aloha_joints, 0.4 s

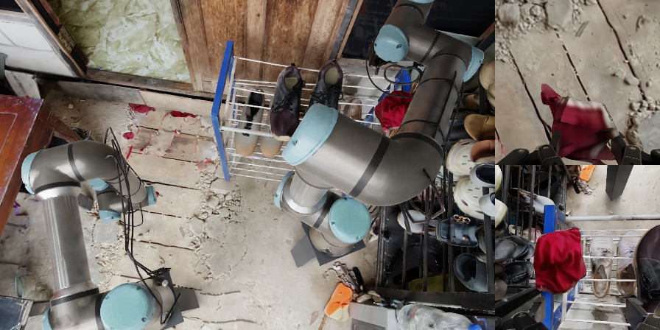R joints 38 -94 107 -107 -99 -23, 357 -621 244, -9 -15 -98, 48 86 -17, 88. L joints 85 -6 98 -185 -94 -38, 525 376 -442, 4 -7 -100, -55 83 -8, 60. Camera -83 22 1146, 33 -13 -94, -36 -93 0
[1.488, -0.100, 1.717, -3.236, -1.639, -0.668, 0.68, 0.655, -1.638, 1.876, -1.874, -1.734, -0.406, 1.00]

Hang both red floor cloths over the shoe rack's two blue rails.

[1.424, -0.530, 1.965, -3.078, -1.600, -1.119, 0.23, 0.654, -1.639, 1.876, -1.874, -1.734, -0.406, 1.00]
